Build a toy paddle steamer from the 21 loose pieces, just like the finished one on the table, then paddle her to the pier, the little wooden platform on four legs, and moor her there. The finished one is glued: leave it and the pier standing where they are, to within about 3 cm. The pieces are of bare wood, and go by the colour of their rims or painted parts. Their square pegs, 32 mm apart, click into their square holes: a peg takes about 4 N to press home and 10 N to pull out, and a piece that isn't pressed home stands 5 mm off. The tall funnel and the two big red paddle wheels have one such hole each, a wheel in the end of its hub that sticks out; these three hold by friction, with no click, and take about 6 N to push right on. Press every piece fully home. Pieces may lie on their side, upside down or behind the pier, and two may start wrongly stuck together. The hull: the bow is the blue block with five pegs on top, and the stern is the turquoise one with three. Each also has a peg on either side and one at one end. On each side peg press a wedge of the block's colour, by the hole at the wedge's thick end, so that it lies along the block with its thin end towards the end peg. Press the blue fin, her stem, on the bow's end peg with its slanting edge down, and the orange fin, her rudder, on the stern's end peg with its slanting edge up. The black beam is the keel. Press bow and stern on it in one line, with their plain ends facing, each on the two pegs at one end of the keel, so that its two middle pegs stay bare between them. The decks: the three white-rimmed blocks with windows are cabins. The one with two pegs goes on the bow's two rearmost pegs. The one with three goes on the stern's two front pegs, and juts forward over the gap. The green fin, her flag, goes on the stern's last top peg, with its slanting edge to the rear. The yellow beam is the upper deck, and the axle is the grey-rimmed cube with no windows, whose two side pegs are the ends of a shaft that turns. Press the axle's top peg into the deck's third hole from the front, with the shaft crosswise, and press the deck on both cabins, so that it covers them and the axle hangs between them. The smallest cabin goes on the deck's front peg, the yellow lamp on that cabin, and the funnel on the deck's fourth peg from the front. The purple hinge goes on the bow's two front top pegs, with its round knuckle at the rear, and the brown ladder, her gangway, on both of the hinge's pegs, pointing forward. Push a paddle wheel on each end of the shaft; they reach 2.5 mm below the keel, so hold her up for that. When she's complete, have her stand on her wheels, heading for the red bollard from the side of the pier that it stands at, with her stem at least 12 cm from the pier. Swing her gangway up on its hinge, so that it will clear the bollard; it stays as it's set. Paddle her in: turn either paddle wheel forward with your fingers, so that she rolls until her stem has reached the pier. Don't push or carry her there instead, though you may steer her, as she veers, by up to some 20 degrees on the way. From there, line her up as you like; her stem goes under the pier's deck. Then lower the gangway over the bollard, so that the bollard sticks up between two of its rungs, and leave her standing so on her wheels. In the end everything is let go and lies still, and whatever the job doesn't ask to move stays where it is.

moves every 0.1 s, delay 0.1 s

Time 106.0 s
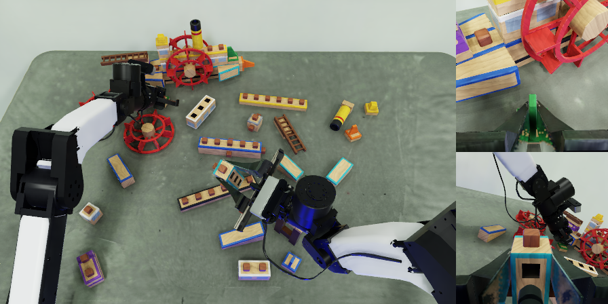C555 R494641338416508554548463579031 L450674420526563573595499468005

L504459481496499495495
L510458478492498490495
L520475465481495481495
L527489455473493476495
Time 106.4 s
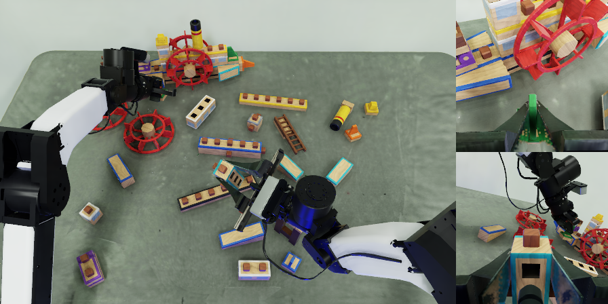C555 R494641338416508554548463579031 L454660412532566568594486470005

L531494447466490473495
L531494443463489473495
L528490441462486475495
L525485440461485478495
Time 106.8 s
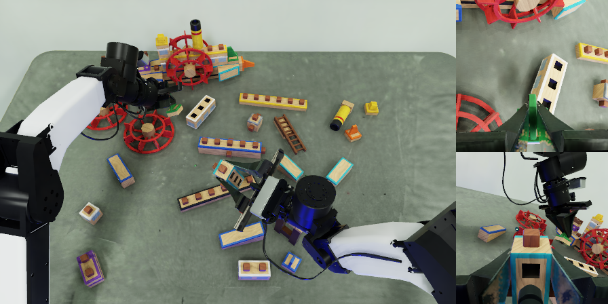C555 R494640338416508554548463579031 L464657395547576546587451492005

L523482439460484480495
L521481437458483482495
L518477437458482485495
L517475437457483487495
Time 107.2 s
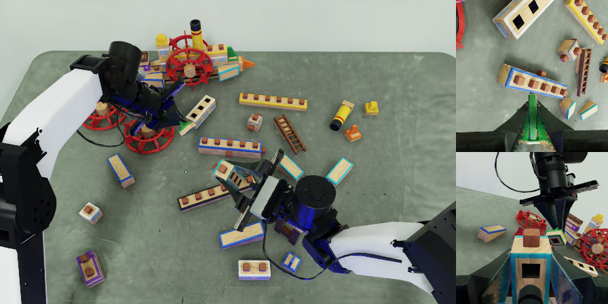C555 R494640338416508554548463579031 L474649370562577514567438541005

L514477443460484491495
L512481447462485493495
L510493461472489497495
L509503473480492499495
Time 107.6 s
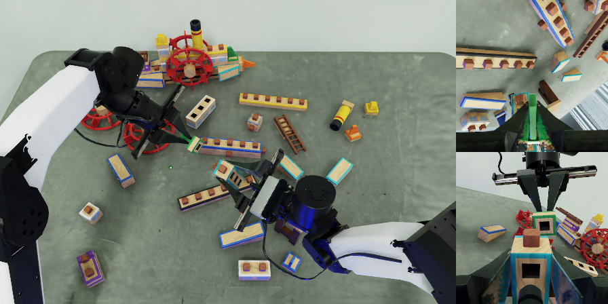C555 R494640338416508554548463579031 L480642352569572492551458575005

L511507482490496500495
L514503486495498500495
L510498493
L503497497
